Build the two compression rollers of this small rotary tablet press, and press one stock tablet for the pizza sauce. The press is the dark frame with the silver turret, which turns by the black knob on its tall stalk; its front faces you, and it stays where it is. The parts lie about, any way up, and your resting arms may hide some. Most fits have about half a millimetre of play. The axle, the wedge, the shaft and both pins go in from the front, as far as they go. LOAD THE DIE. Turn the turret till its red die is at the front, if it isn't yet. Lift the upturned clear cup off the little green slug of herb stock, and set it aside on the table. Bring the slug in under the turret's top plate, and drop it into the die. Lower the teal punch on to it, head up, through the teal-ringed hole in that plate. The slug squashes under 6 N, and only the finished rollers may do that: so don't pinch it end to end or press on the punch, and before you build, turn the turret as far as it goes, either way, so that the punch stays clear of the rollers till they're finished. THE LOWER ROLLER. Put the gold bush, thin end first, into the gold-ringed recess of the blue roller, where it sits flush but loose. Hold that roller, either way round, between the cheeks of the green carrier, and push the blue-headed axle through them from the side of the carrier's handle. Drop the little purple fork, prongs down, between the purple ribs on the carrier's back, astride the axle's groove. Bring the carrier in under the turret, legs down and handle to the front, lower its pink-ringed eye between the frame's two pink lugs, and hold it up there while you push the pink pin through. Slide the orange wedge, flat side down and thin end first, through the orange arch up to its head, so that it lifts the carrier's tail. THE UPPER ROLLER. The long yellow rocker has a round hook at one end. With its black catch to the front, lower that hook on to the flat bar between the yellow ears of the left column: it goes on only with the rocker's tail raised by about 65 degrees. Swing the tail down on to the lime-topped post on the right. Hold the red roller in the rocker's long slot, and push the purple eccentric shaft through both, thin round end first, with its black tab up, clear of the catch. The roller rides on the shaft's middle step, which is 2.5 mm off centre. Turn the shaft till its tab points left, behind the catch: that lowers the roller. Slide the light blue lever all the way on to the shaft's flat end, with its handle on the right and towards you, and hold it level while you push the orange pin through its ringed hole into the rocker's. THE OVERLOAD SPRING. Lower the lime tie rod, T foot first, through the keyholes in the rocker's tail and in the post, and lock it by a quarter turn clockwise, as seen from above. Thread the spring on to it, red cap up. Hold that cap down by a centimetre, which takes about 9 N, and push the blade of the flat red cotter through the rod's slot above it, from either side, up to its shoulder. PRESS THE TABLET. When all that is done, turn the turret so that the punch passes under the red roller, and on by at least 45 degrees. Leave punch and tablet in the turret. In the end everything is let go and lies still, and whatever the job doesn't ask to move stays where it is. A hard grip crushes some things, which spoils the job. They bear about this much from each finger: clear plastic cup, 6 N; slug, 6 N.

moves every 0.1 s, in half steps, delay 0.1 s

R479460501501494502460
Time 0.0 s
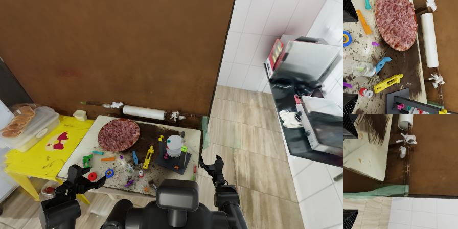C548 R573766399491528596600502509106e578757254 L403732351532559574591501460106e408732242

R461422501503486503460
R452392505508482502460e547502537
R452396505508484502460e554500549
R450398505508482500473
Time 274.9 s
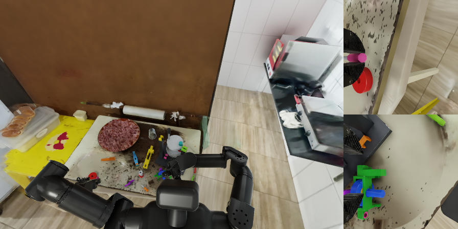C548 R503778369488595528408500462064e593702345 L378786358491586550402500482015e392650304

R500504500497500497500
R499504498495498497500
R500504498494498499500
Re498508500
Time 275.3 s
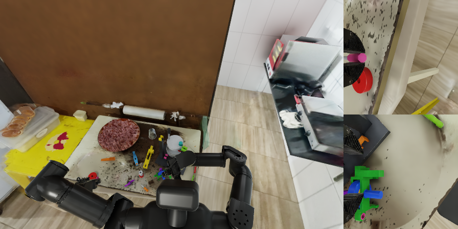C548 R504779369489596525408500461064e592702345 L378786358491586550402500482015e392650304

hold
hold
hold
hold
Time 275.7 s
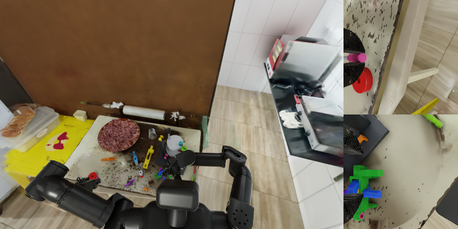C548 R504779368489596524408499461064e592703345 L378786358491586550402500482015e392650304

R499522504500500500477
R499538506500500500477
R499536498498500500482
R497528497498500500493
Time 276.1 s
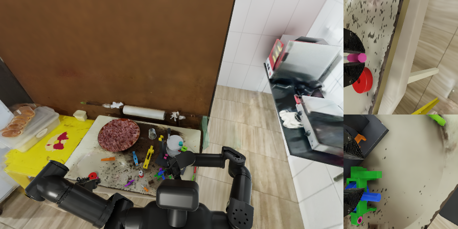C548 R504783370489596524408500461045e592704345 L378786358491586550402500482015e392650304

R496526501
R496524499
R499516498
R497514497
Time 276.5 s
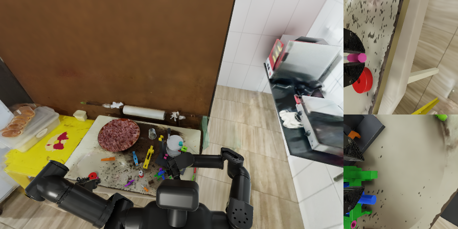C548 R504788370489596524408500461041e591706345 L378786358491586550402500482015e392650304

R496516499
R497518497
R499516498
R497514497
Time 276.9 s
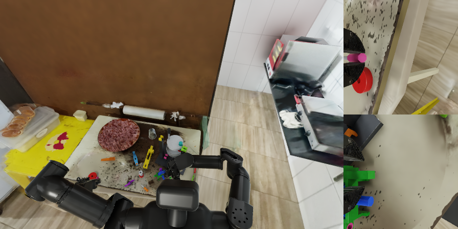C548 R504791371489596524408500462041e590707345 L378786358491586550402500482015e392650304

R497508497500498500460
R497504497500498500460
R497502497500500500470
R499502498500500500487
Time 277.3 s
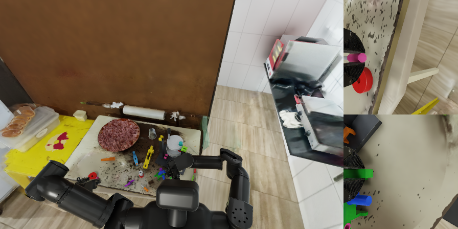C548 R503792371489596524408500461014e590708345 L378786358491586550402500482015e392650304

R499502498500500500487
R499502498500500500487
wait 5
R500472498
R500442498
R499436504501516502490
